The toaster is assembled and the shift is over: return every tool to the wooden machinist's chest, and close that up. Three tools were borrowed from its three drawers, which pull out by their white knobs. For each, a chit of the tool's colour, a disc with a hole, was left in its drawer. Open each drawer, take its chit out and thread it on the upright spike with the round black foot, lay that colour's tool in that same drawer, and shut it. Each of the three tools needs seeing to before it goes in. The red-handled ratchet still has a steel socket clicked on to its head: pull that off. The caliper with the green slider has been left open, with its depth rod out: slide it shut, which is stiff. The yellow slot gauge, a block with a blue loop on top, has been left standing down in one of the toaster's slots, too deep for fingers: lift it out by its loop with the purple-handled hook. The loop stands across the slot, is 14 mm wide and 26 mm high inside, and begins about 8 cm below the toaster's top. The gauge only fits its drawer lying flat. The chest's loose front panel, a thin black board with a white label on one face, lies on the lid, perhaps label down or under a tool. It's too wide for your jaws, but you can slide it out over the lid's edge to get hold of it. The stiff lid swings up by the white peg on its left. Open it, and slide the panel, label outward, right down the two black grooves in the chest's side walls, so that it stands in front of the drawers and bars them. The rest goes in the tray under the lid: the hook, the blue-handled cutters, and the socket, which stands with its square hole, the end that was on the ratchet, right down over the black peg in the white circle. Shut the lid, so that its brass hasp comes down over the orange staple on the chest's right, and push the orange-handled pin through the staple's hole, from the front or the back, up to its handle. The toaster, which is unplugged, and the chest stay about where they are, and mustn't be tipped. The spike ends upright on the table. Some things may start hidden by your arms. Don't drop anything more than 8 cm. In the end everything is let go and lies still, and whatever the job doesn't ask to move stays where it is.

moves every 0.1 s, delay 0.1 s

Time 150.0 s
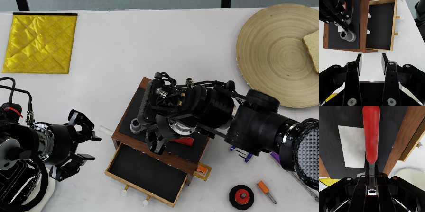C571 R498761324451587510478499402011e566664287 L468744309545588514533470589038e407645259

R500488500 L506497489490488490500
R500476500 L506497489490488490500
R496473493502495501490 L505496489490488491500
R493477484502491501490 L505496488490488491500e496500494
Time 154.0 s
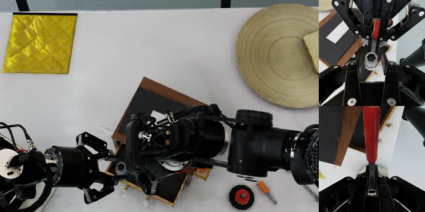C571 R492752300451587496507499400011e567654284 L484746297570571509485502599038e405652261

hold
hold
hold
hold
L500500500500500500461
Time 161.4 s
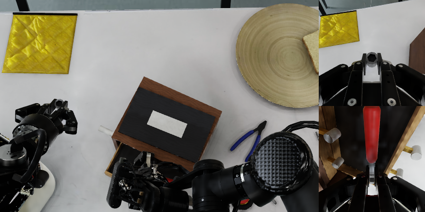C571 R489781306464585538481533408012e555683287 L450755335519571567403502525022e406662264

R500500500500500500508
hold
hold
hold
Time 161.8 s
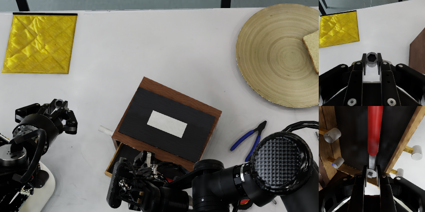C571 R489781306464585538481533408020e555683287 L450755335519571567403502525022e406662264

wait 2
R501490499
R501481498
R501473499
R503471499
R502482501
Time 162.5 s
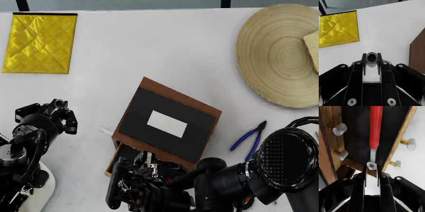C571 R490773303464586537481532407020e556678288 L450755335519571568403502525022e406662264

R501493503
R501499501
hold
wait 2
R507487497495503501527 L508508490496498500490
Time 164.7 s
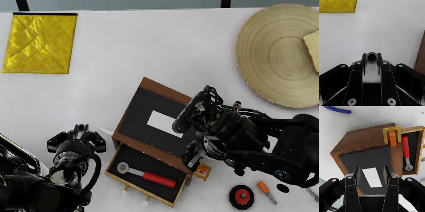C571 R527753316474594524441505419047e586655279 L459785331505572569400502504022e428682277

R534492519498511500500 L501519502501500500490
R522495512499508501500 L499515499
R523495511499508501500e505491493 L501512498
R529494512497509501500e505490492 L501511499
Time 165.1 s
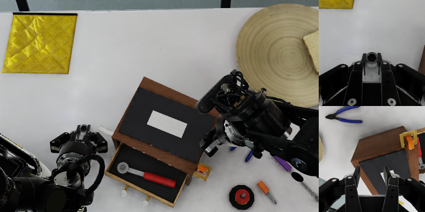C571 R537751320476594524432501427047e591654276 L459791332504571570400502504022e431686277

R533491517499510500500 L501511498
R523494513500508500500 L501508498
R519496509499506500500 L500504499
R518496507498506500500
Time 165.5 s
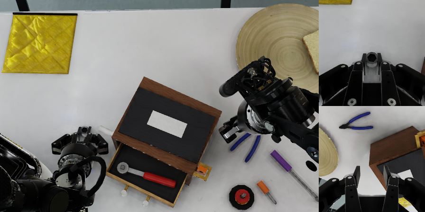C571 R547748325479595524424500435047e593651274 L459793332504571570400502504022e431689276

R518496508499506500500e499492497
R514496506500504500500e497490497
R511496506500503500500
R507497504
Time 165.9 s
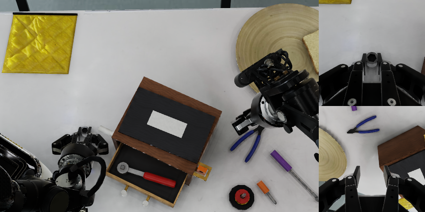C571 R552747327480595524420499440047e593650273 L459794332504571570400502504022e431689276

R508498504500502500500
R508499503500503500500
R507499503e495493500
R508499503500502500500e493491500
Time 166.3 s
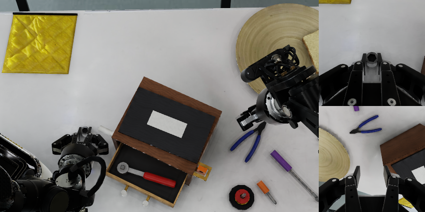C571 R555746329480595524418498443047e593649272 L459794332505571570400502504022e431689276

R505498504
R502499502
hold
hold
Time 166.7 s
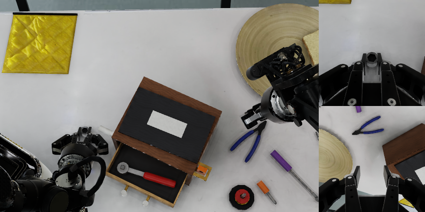C571 R557746329481595525417498444047e592647272 L459794332505571570400502504022e431689276

hold
L500500500500500500517
L500500500500500500517
L500500500500500500513
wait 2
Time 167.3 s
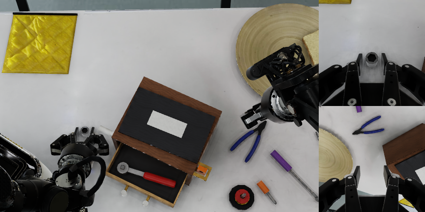C571 R557746329481595525417498444047e592647272 L459794332505571570400502504037e431688276

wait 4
L500490496
L500481492
L501474493
L500473493
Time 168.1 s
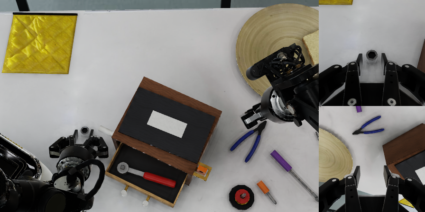C571 R557746329481595525417498444047e592647272 L459788328504572569400502504037e430684277

L500483497
L500493501e503493503
L500498501e504497503
L505498502
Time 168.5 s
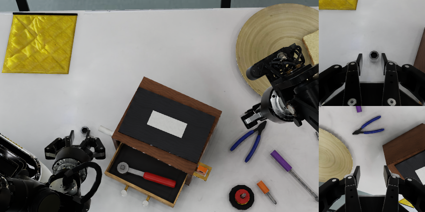C571 R557746329481595525417498444047e592647272 L458784327504572570400502503037e429680278

L504498501
L503498501
hold
hold
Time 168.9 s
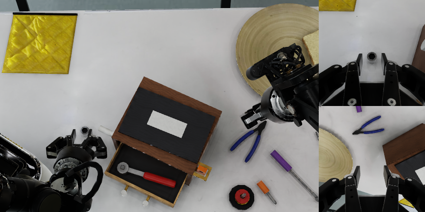C571 R557746329481595525417498444047e592647272 L459784327505571570400502504037e429679278

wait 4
L510494491497505497463
L520487482494510494463
L517485486495509495477
L514484485496509495500
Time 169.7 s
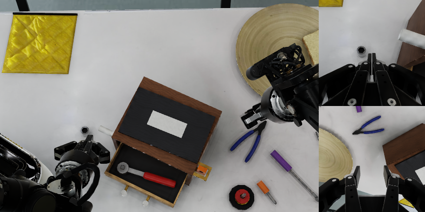C571 R557746329481595525417498444047e592647272 L466780321516575564401509514000e426675278

L516483478496511494500
L512486480496509495500
L511489479498510495500
L512490474500513494500
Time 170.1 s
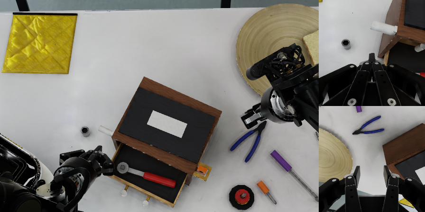C571 R557746329481595525417498444047e592647272 L472775313530577557405517527000e422669276

L509492476500510495500
L505499476502508498500
L504505470504510499500
L504511462503510499500
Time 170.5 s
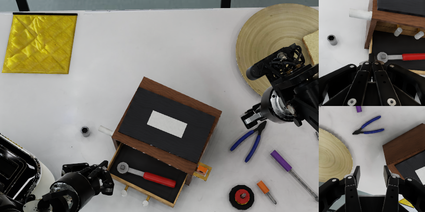C571 R557746329481595525417498444047e592647272 L475774301543573553413519544000e419669275

L504508475501506499500e505510502
L506511477502505501500
L509514473506507503500
L511519463505508503500
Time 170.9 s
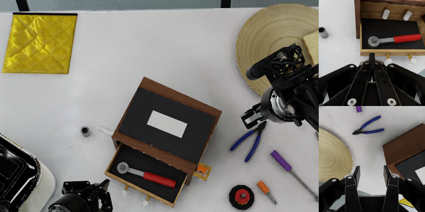C571 R557746329481595525417498444047e592647272 L476777293546570554416515552000e420674275

L510514473502505501500e480529483
L510511489506503504500e408565395
L482515493504497508500e426554404
L473525488506497513500e455555403
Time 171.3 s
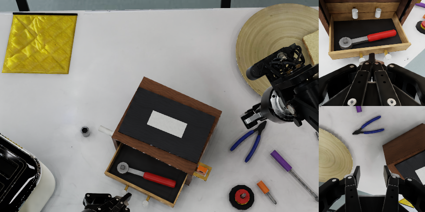C571 R557746329481595525417498444047e592647272 L488777287555564554423512563000e413689264

L478528498502497512500e483539439
L495527504496497506500e503524477
L505512507
L512502516
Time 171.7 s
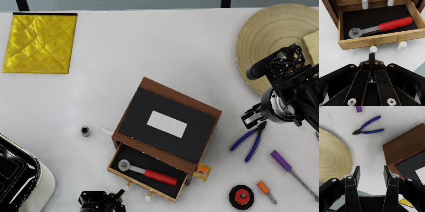C571 R557746329481595525417498444047e592647272 L483784291546567558421501561000e406702245

L514501527
L515498529e512510505
L514498525e511511501
L511504516
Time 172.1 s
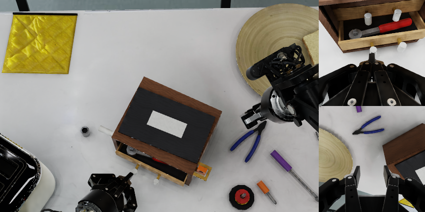C571 R557746329481595525417498444047e592647272 L488784301546567558421501561000e410705248

L510502516
L509499516
L507499513
L506499511e506507498
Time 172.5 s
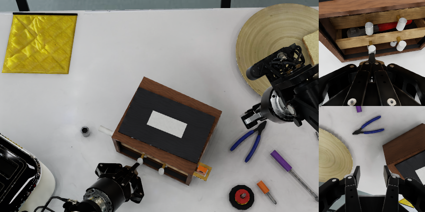C571 R557746329481595525417498444047e592647272 L491785307546568558421502561000e414707250

L505499509e505508496
L503504503
L502503504
L502501506
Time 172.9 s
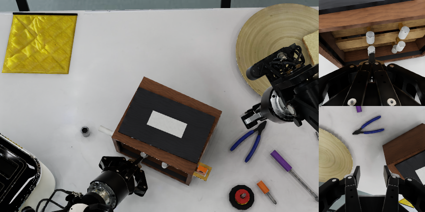C571 R557746329481595525417498444047e592647272 L493785310546567558421502561000e416709250

L503500507
L503500506e504506497
L502499504e502505495
L501501499
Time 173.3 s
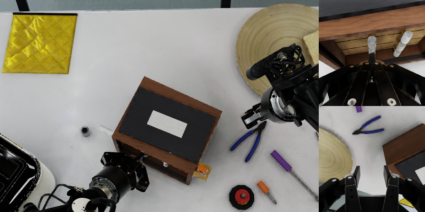C571 R557746329481595525417498444047e592647272 L494785313546567558421501561000e417710250

hold
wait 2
L495498492500500500530
L492496486501501499530
L490498485501500500521
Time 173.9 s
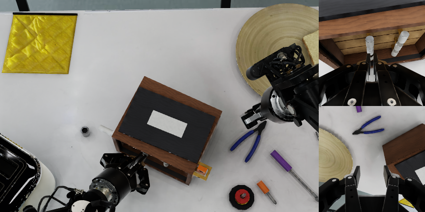C571 R557746329481595525417498444047e592647272 L494783310547566558421502562024e416710248

L490500488500500500505
L496503496501500499500e497505487
L498507502503500499500e502509488
L500511499501499498500
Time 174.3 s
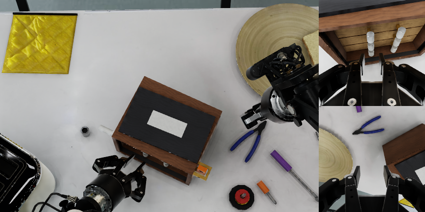C571 R557746329481595525417498444047e592647272 L492783309548564560421501562029e413710245

L500509501501499498500
L500507503502500498500
L501507502502500498500
L500507502
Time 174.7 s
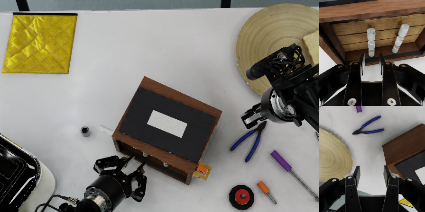C571 R557746329481595525417498444047e592647272 L493786310550560563421501561029e415713243

L500505500
L500502500e501503495
Le501503495
L499503497
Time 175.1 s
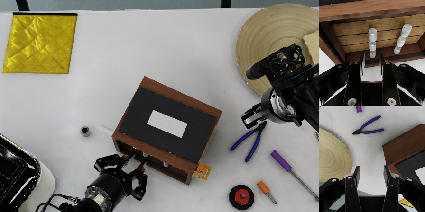C571 R557746329481595525417498444047e592647272 L493786311550559563421501561029e416714242

L499503498
L499502499
hold
hold
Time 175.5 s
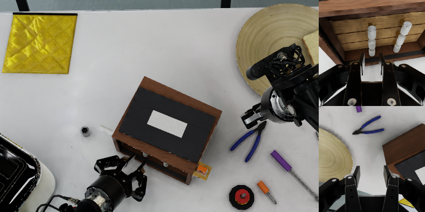C571 R557746329481595525417498444047e592647272 L493787311550560563421502561029e416714242

hold
L503504504
L506507508
L508505510
L507503509
L505502506501501500500
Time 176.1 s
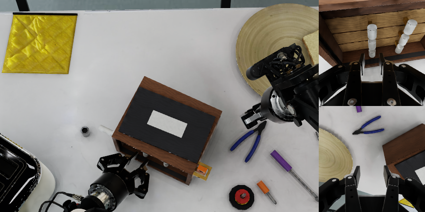C571 R557746329481595525417498444047e592647272 L494790313550560563421502561029e418715243

L504502505
L504502505
L505502506
L505502506
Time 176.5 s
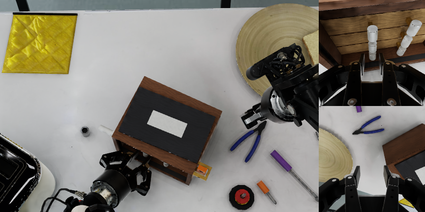C571 R557746329481595525417498444047e592647272 L496791315550560563421501562029e421716244

L504502505
L503500503
L502499501
L501499501
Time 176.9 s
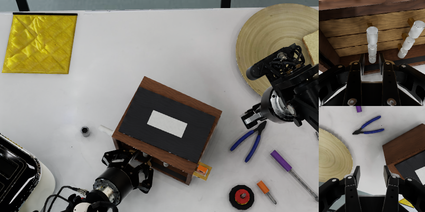C571 R557746329481595525417498444047e592647272 L496792316550560563421501562029e422716245

hold
hold
L501499501
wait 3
L500500500500500500493
L500500500500500500493
L500500500500500500487
L500500500500500500487
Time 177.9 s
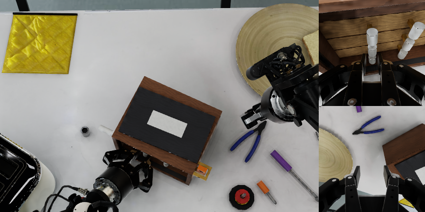C571 R557746329481595525417498444047e592647272 L497792316550560563421501562021e422716245

L500500500500500500488
L500500500500500500491
L500500500500500500495
L500500500500500500495
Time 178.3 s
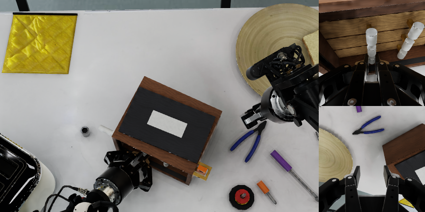C571 R557746329481595525417498444047e592647272 L497792316550560563422501562014e422716245

L500500500500500500495
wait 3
L493500488
L487500475
L484500469
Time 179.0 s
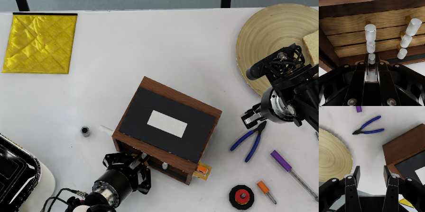C571 R557746329481595525417498444047e592647272 L495792313550560563422501562014e420716244

L484500469
L490500481
L491500483
L490500481
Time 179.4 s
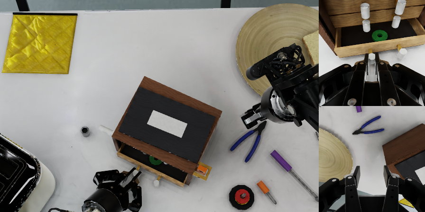C571 R557746329481595525417498444047e592647272 L490792303550560563422501562014e414714237

L490500481
L494500488e495500485
L495500490e496501485
L495500489
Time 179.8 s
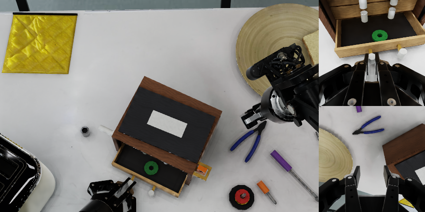C571 R557746329481595525417498444047e592647272 L488792298550560562422501562014e412714233

L495500489
L496500491
L496500492
L496500493
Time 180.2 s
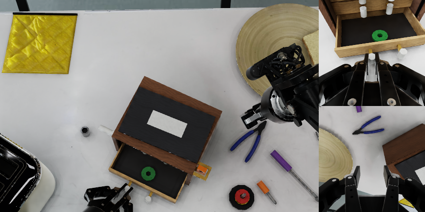C571 R557746329481595525417498444047e592647272 L486792294550560563422501562014e410713229

L497500493
L497500493e498500488
L497500494e499501488
L499500496
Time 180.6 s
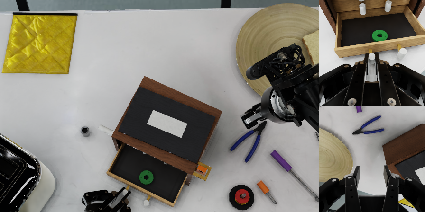C571 R557746329481595525417498444047e592647272 L485792292550560563422501562014e409713227

hold
hold
hold
L500499499500500500518
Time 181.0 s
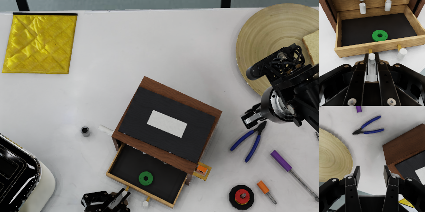C571 R557746329481595525417498444047e592647272 L485792292550560563421501562014e409713226

L500499499500500500518
L500500499500500500513
hold
hold
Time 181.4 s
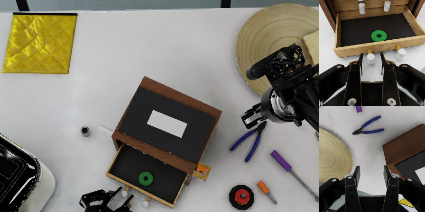C571 R557746329481595525417498444047e592647272 L485792291550560563422501562031e409713226

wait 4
L494491493
L489482486
L491488489
L496497495
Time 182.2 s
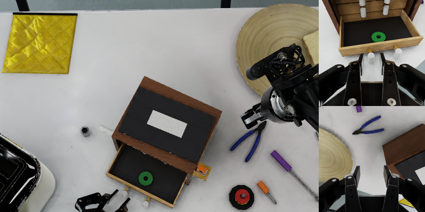C571 R557746329481595525417498444047e592647272 L482787288550559563421501562031e406710224

hold
hold
hold
L507493505498506502516
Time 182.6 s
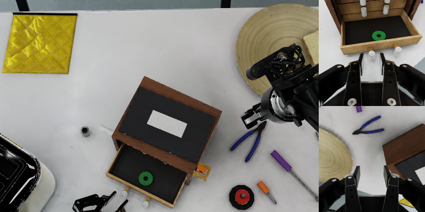C571 R557746329481595525417498444047e592647272 L482787288550560563421501562031e405709225

L514485510495512505516
L518480520496514505510
L519482521497514505500
L512488515499509503500
